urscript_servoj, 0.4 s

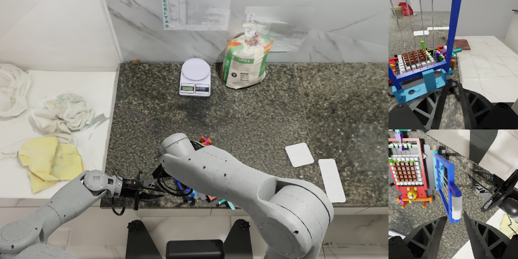R joints 69 -92 -47 -106 10 -39 22, 356 61 299, 23 13 -96, -47 88 0, 28. L joints 21 -21 17 -95 -57 -22 -51, 330 110 112, -3 -92 -38, -100 4 0, 18. Camera 8 12 1236, 47 -2 -88, -2 -100 2
servoj([1.2117, -1.6048, -0.8194, -1.8533, 0.1715, -0.6834, 0.3876]) # right
rq_move(167) # right
servoj([0.3621, -0.3632, 0.2903, -1.6557, -0.9965, -0.3844, -0.8983]) # left
rq_move(198) # left

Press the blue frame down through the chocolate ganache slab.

servoj([1.1305, -1.6625, -0.8340, -1.8448, 0.1476, -0.6035, 0.3725]) # right
rq_move(234) # right
rq_move(196) # left
